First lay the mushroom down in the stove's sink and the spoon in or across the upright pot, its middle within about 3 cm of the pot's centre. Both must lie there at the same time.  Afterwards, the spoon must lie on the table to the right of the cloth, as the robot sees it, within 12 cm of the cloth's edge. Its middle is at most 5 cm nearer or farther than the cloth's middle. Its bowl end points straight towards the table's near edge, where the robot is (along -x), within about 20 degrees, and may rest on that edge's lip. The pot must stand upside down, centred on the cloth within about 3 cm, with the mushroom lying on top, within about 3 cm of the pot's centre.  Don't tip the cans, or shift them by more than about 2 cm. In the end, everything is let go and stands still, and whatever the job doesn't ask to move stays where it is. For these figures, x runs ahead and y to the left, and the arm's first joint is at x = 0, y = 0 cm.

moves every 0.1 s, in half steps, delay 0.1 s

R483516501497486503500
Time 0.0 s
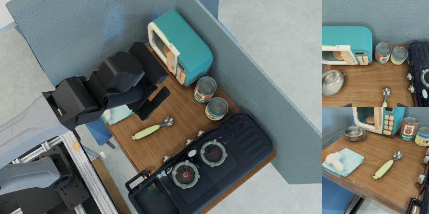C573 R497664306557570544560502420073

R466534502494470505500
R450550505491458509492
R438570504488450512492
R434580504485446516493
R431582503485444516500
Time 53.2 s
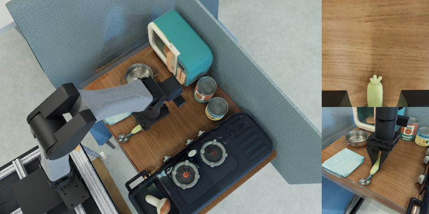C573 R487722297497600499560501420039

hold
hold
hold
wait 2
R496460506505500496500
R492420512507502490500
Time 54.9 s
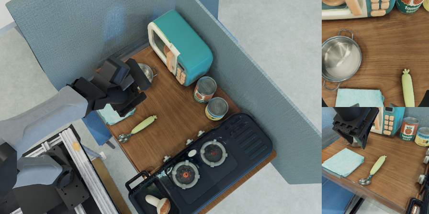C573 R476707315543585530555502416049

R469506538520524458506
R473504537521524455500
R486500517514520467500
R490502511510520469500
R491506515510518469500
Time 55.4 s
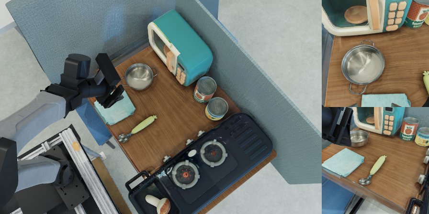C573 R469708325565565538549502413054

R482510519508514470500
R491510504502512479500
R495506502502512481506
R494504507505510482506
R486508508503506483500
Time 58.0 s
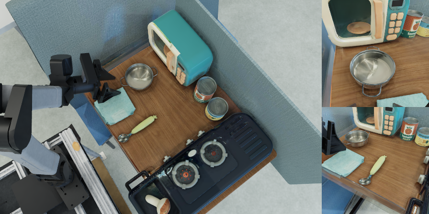C573 R466716333586540533537497407055

R522490525
R518492525503496501496
R519490527
R522490525
R522492525
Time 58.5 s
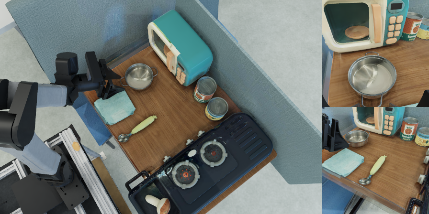C573 R470716334586539532536498407047

R521490528
R516490526
R513488523
R510488522
R510488522
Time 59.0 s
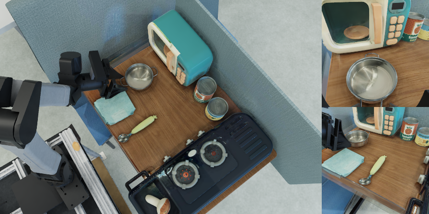C573 R472717335586540532536497407047

R510488522
R509488520
R507490516
R502496510
R500498504
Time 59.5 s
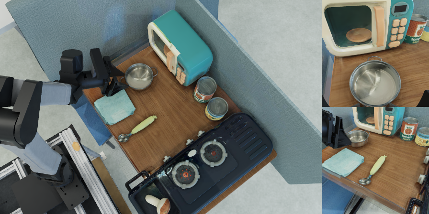C573 R473715337586539534537499407047

hold
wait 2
R501498502500500500493
R500498500500500500493
R500500500500500500487
R500500500500500500487
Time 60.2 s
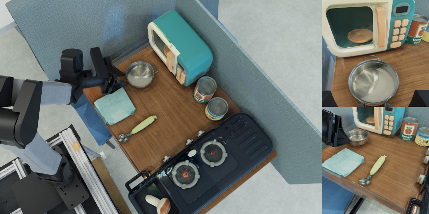C573 R473715338585539534537499407037

R502500499500502500493
R501500497500502500487
R502500499500502500493
R501500497500502500493
R501500497500500500493
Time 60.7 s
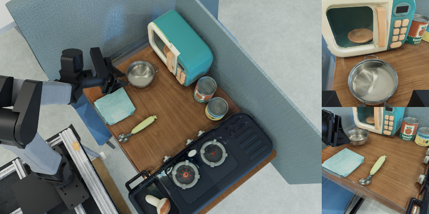C573 R473715338585540534537499407031

hold
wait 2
R493466494493500514490
R484434490487500530490
R482420495496506539490
R484420518512514541490
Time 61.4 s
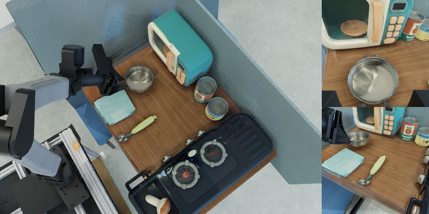C573 R472710331580555523536486408031

R486430526517520543490
R485438520515522543490
R487440515514524544490
R484442514514524544490
R484450514512524545490
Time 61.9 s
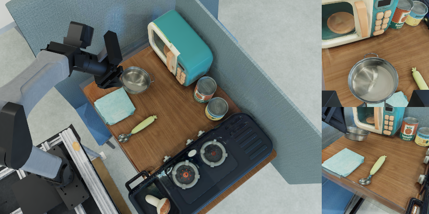C573 R471699330566574511525491404031

R482460508508522547490
R480468505506522548490
R477470502506522548490
R476472500509520549490
R475476498509520549490
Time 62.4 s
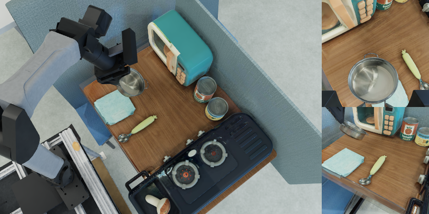C573 R469690327540592499509495401031

R474480496509520549490
R472484497509520549490
R471488500510518550490
R472490502510518550490
R474492501512518550490
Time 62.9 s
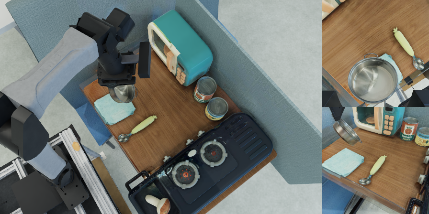C573 R466687322510599496495496400031

R474492501513516551490
R472492497513516551490
R473492499514514551490
R472492497516514550490
R472494495518514549490
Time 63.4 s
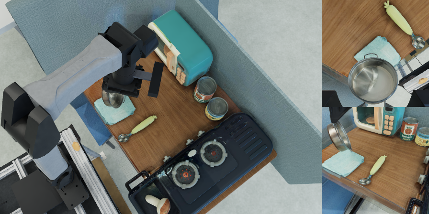C573 R464687319478598502481497402031

R470498492519514551490
R463502486516512554490
R462506484515510552490
R466506487515510548490
R469502490516508539490
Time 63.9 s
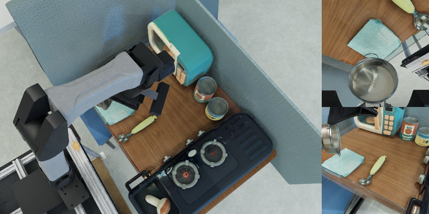C573 R461687316453587514470499405031

R469502490515508537490
R471502489515508537490
R471502489513508538490
R477502493511506530490
R479500498508502518490
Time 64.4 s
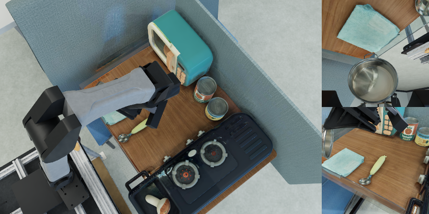C573 R459687313438575524463499407030

R482498499506500513490
R484498499504500509490
R483500497502500508490
R485502496500500509490
R490500498501500506490
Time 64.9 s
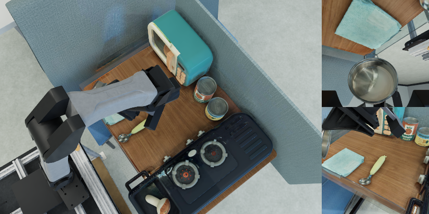C573 R458687313436573525463500407030

R494500501
R496500500
hold
hold
hold
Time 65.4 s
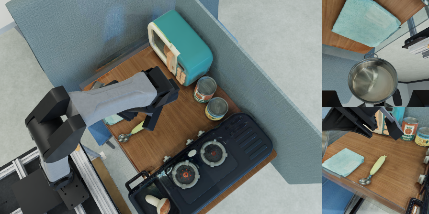C573 R457687313435571526463500407030

R504518498
R510534498
R511542499
R508538498
R505524498
R504514500
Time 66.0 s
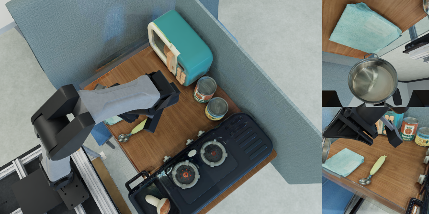C573 R457692313434570526463499407030

R520516495498498492490
R535520490496494486490
R547528487494492483490
R558530487494488477490
R562538487491486471490
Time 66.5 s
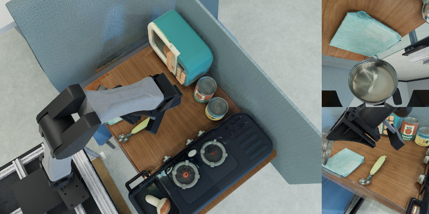C573 R459694313434571525463499407030

R561542485490486469490
R560546486490486469490
R561552483489484467490
R560556486488484468490
R555556486487484471490
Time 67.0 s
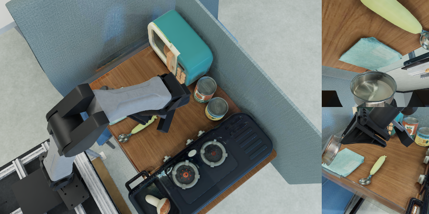C573 R467700312440577521468501405030

R551556487487486471490
R550554490489486470490
R547552492489486470490
R541546492488486475490
R535540495489488476490
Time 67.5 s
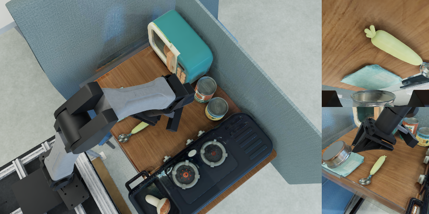C573 R473709311449584516473502404030

R529528496491490480490
R525526497492490482490
R523526498493490484490
R523530498492490482490
R522530499492490482490
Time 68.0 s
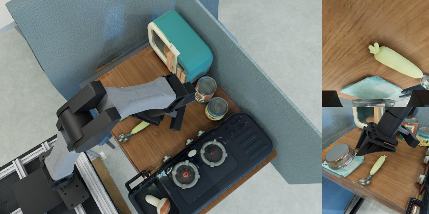C573 R476713311454588513476502403030

R519530498493490484490
R516526497492492486490
R513522494492494488490
R511518495491494491490
R508516494491494491490
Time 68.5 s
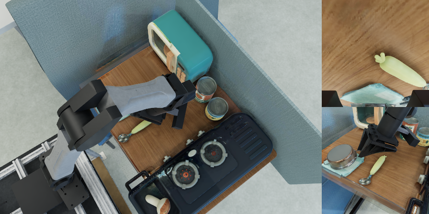C573 R477715311457589512478503402030

R509516496491494491490
R509516496491494491490
R508514494493496494490
R506508495496498495490
R507504497
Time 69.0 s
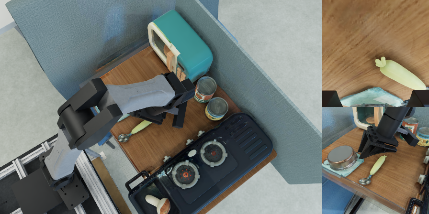C573 R477717311459591508481500402030

R506500499
hold
hold
R502498504
R502498504
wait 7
R501498502500500500514
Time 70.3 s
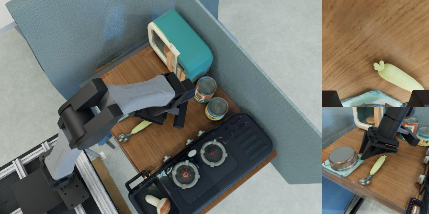C573 R478718310460591507481500402030

R500498500500500500512
R500498500500500500509
hold
hold
hold
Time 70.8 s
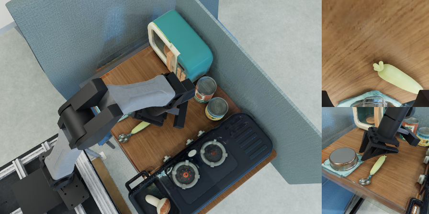C573 R478718310460592507481499402041

hold
R513456490
R527416477501502497500
R535416456501506482500
R543432434499510465500
R528448432496510467500
R514466419491510471500
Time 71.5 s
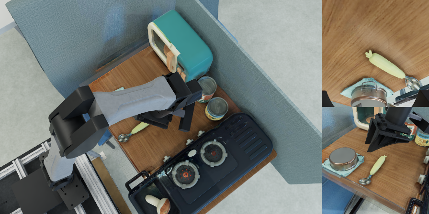C573 R484706305469595509477502403041

R508482411487512475500
R506484407487512475500
R510482405486512474500
R511484403485512472500
R508488406486512474500
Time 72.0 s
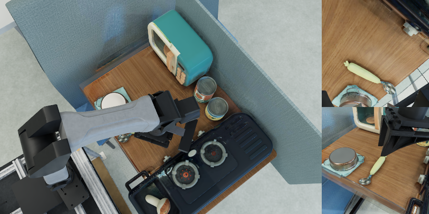C573 R488701290489599506469502405041

R506492403484512474500
R503494402484512474500
R501496407483510477500
R501500405483510477500
R502504403482510475500
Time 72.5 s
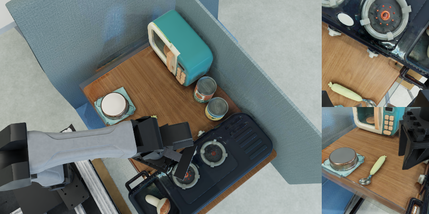C573 R493698273510599499460503409041

R497506407482510480500
R494506406480510481495
R496508409480510481495
R493510413482510484500
R487510438487506491500
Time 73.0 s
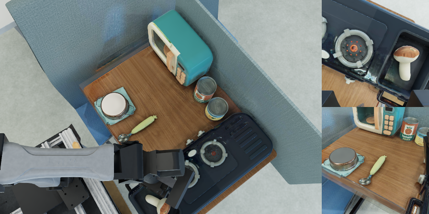C573 R497698256530595488452504412034

R485510448489504494500
R485510454489504494500
R486510456490504493500
R484510461491504495500
R482510466493504499500
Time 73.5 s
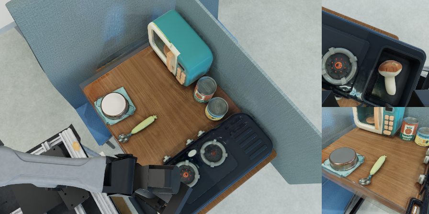C573 R499698247537591480448503414034

R482510471493504499500
R483510473493504499500
R482510475495502498500
R482510475496502500500
R481510478496502500500
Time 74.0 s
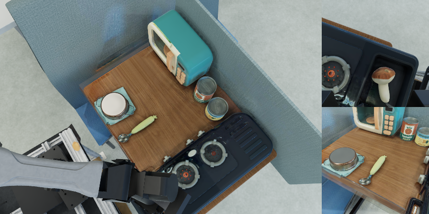C573 R500698242541588476447502416034

R480512485
R478512490
R480510494
R481510493
R481508493
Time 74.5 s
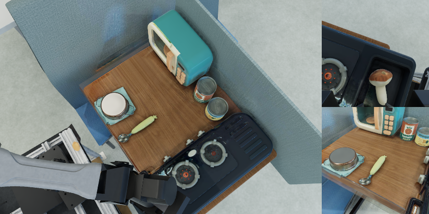C573 R500699241542588476447502416034

R484508494
R490504498
R495502498
hold
hold
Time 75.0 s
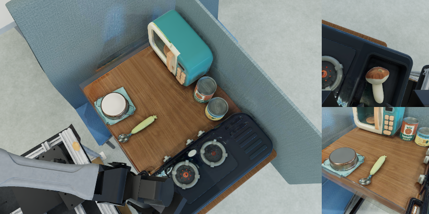C573 R498699240541588475446501416034

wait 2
R504530494501488502500
R508552490501478502500
R506552493502476504500
R501556502503474507500
R505552506505476506500
R505550506505480506500
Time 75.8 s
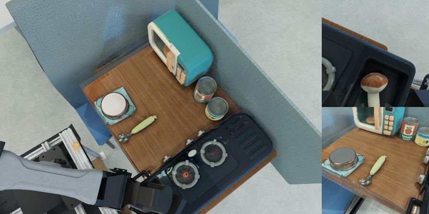C573 R500706236545586476454500411034

R502544508505484506500
R502538508505488506500
R503532507504492505500
R503532507506494504500
R502532508506496504500
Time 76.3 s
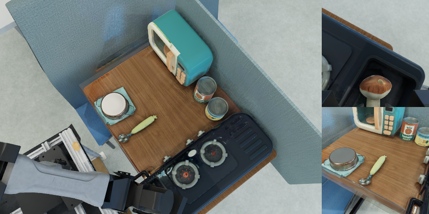C573 R500712236545587479460499408034

R502532508506496504500
R502530508504498505500
R500524509504498505500
R499518507506498504500
R502514508505498502500
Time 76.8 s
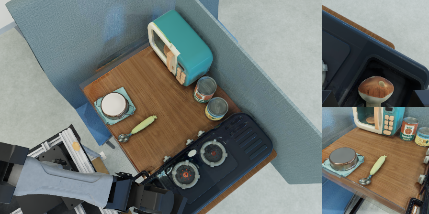C573 R500716236545587480460499408034

R502514508
R502514508
R502512508503498503500
R502510508
R502506505
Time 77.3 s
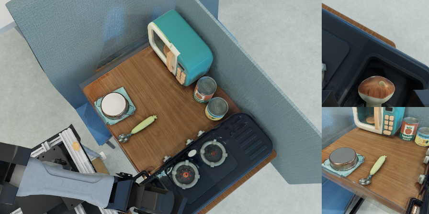C573 R500717236544588481460500408034

R502502505
R502500504
hold
hold
R500500500500500500493
R500500500500500500493
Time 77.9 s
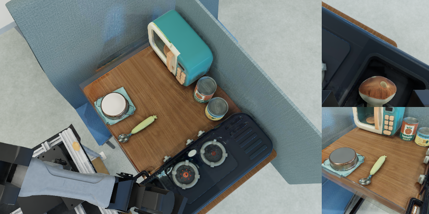C573 R500717237544588481461500408033

R500500500500500500487
R500500500500500500487
R500500500500500500493
R500500500500500500491
R500500500500500500494
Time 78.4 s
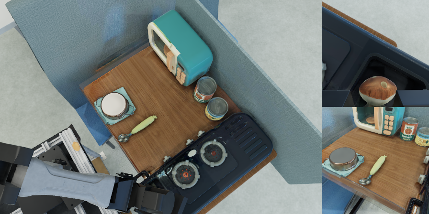C573 R500717237544588481461500408015

R500500500500500500492
R500500500500500500495
R500500500500500500495
hold
hold
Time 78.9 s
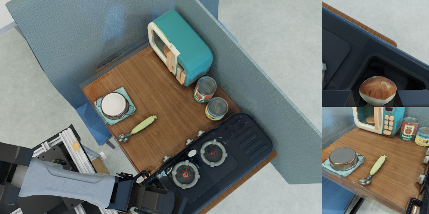C573 R500717237544588481461500408014

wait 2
R500452500
R500406500
R509378529499492494490
R529366553497486479490
R522402576497482479490
R509442582500484485490
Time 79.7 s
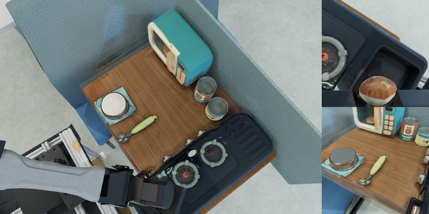C573 R497704244540590486468500405014

R499466580499486489490
R501474550498494492490
R496476548497494493490
R489480558497492493490
R486480575497488493490
